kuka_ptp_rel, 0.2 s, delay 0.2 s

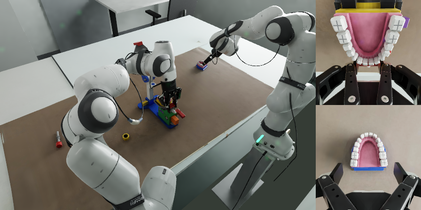R joints -14 14 2 -125 44 163 -65, 640 -537 55, 48 13 -87, 25 -97 0, 87. L joints 30 45 -92 -111 33 99 -71, 361 34 138, -27 0 -96, -1 -100 0, 41. Camera -175 522 868, 57 -42 -70, -59 -81 0

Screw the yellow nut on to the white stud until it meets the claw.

R: GRIP(87.6)
L: PTP_REL {A1 -0.03, A2 0.16, A3 -0.01, A4 -0.05, A5 0.12, A6 -0.04, A7 -0.11}
L: GRIP(48.7)
